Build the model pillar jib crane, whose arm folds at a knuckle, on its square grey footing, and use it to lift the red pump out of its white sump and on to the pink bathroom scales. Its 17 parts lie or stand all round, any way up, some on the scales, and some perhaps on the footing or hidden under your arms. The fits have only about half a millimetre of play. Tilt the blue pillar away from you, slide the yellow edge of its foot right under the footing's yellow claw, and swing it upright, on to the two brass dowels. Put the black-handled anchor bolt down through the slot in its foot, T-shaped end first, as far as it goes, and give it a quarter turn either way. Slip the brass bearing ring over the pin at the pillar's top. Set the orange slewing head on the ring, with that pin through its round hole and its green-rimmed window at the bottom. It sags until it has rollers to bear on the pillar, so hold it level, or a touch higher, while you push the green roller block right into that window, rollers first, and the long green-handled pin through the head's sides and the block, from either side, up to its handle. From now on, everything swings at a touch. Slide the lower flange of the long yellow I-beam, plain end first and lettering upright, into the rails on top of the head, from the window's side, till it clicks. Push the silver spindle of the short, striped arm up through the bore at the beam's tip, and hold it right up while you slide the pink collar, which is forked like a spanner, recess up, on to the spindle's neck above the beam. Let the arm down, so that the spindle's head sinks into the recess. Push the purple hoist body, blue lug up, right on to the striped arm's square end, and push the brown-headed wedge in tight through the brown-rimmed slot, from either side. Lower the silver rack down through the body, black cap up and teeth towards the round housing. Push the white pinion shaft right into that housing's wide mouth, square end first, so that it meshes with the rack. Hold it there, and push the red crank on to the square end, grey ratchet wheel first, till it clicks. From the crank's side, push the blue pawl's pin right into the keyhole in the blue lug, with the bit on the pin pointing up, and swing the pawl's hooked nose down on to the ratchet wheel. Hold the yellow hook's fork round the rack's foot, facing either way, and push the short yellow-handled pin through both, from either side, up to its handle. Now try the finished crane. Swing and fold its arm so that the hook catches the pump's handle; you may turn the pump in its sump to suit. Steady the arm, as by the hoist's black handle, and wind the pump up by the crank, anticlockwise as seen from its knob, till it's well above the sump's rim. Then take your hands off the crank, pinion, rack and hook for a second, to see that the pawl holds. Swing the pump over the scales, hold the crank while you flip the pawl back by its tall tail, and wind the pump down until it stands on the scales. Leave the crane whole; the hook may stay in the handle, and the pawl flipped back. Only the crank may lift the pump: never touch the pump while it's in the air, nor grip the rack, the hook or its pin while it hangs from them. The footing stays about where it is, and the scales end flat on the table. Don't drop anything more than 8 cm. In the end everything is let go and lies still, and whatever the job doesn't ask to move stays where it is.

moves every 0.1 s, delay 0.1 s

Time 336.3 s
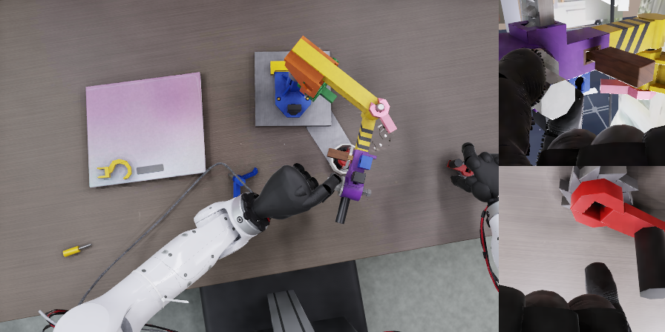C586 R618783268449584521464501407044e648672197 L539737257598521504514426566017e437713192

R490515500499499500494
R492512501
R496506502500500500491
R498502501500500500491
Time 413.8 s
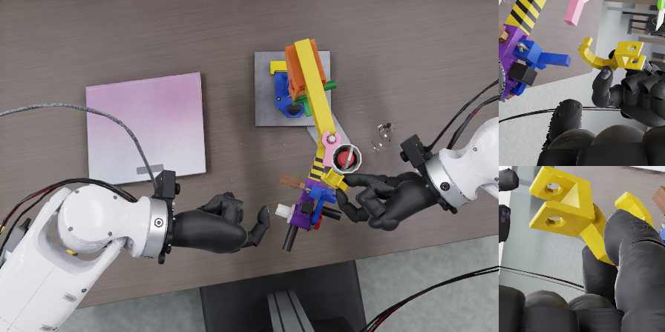C586 R539708255446577535557503582007e642668210 L499701248542578546590472466041e405671177

R523512501 L489512495496495497500
R521514501501500500497 L488513495495494497507
R525519499502498500497 L485515494494492496507
R531525500502498499497 L481519494493491496500
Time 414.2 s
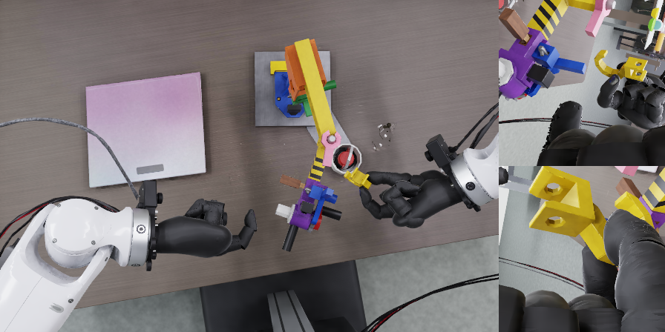C586 R549713256445575537556500583007e645668205 L493706246541579545591465478046e403671169

R520516499 L489512495495494498500
R515520498500499500497 L489512495495494498500
R516527496502497501497 L485514494494492496500
R520535495501497500497 L480519494493490496500
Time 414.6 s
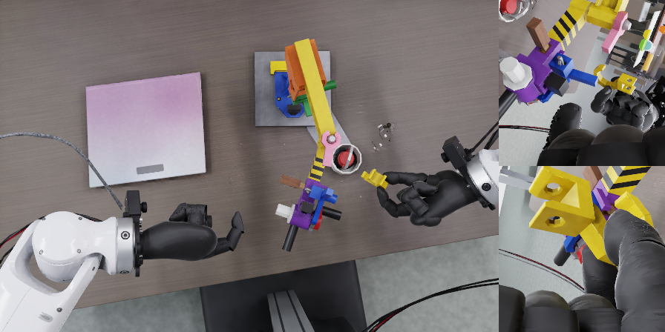C586 R558721256444574538554497584007e646669202 L487711245540581543591460490047e402670163

R513523497 L488513495495494498500
R505525495500497499497 L489512495495494497500
R500531493502495500497 L485514495494492496500
R499538491501496500497 L481519494493491496500
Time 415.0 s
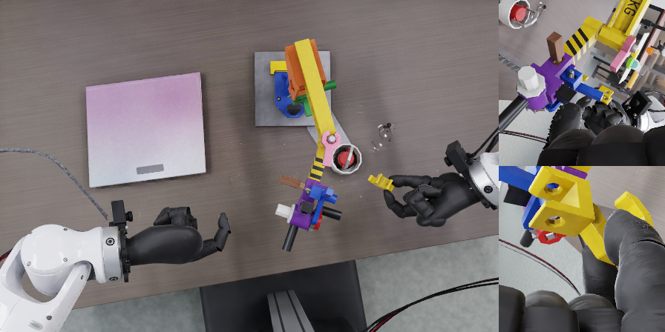C586 R562732255443573538550495586007e646671202 L481716243540582541589455503047e401669157

R500525493 L487513496496494498500
R494524492499497500497 L487513496495494498500
R489529493500496501497 L484515495494492496500
R486535489500495501497 L480519494493490496500
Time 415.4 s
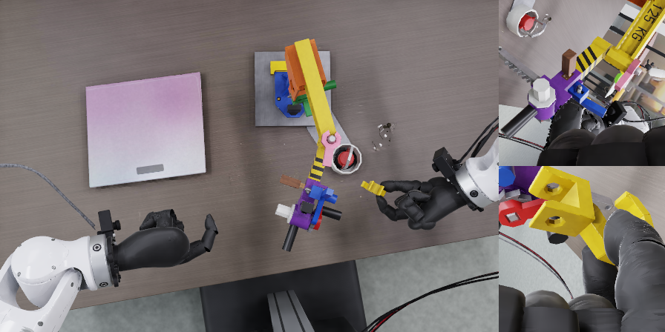C586 R560743253441572537547494588007e644674205 L475721242540583539586451515047e401667153

R492524492 L487513496495493498500
R489522491499497500497 L488513496495494498500
R484527492500497500497 L484515495494492496500
R480532488499496501497 L480519494493490496500
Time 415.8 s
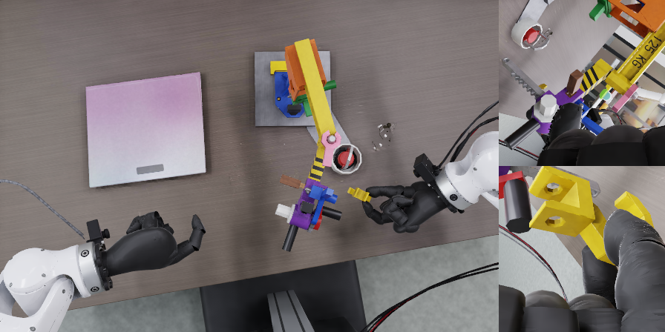C586 R556754250439571535543493590007e640678210 L469726241540584537581449528047e401666150

R487521491499497501497 L487513495495494498500
R486520491499497500497 L487513495495494498500
R481525492500497500497 L484514495494491496500
R477529488499496501497 L480518493493490496500
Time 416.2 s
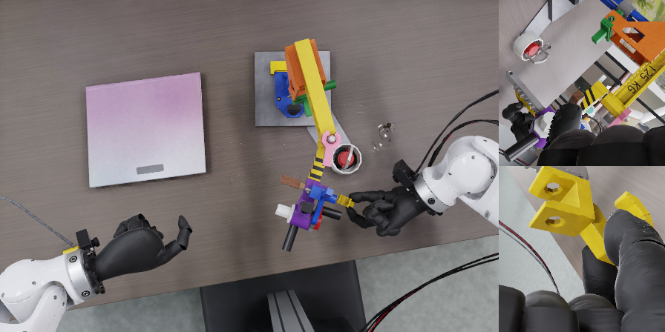C586 R549763248437571532539493592007e636683214 L463731239540585535575447541047e401665148

R486519491499497501497 L487513495495494498500
R484519492499498501497 L487513495495494498500
R479523492499498500497 L484514495494492496500
R474527487498496500497 L480518493493491496500
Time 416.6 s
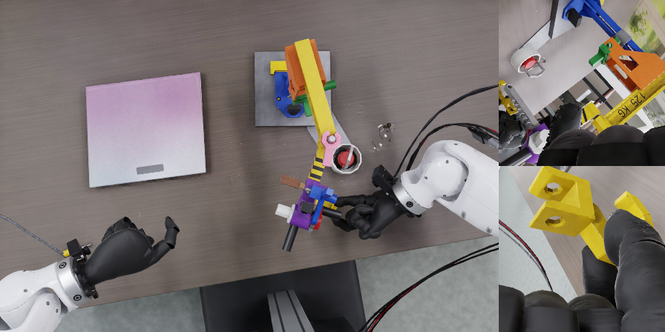C586 R542772245435570530536494593007e630689218 L457736238541585533567448552047e401664146

R483518491499497501497 L488513495495494498500
R484513497 L484516494494492497500
R480514502499498500497 L477520493492488494500
R483510501 L481518492493491497500
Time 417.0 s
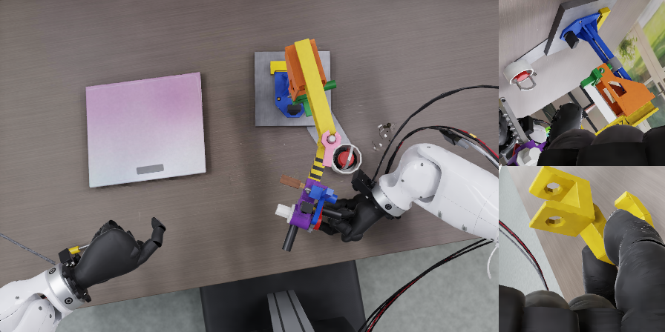C586 R534779244434570527534495594007e623695221 L450741236542585531557449565047e402664146

R492502505 L481518492493491497500
R498498511 L476521493491488494500
R498497509 L482519492493492497500
R498498504 L483518492493492497500
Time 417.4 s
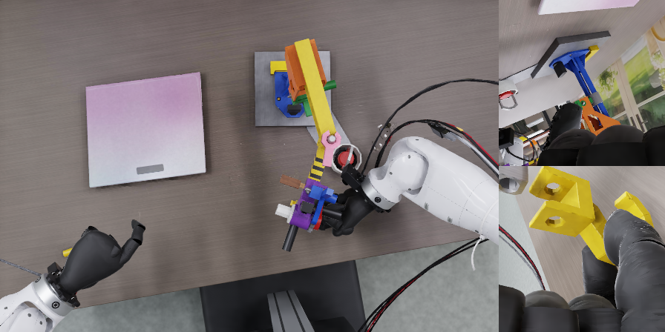C586 R531780247434570526532496595007e618697224 L441748234543586528543453577047e402664145

L478520493491488494500
L483518493493492496500
L484518492493492496500
L478521493491488495500
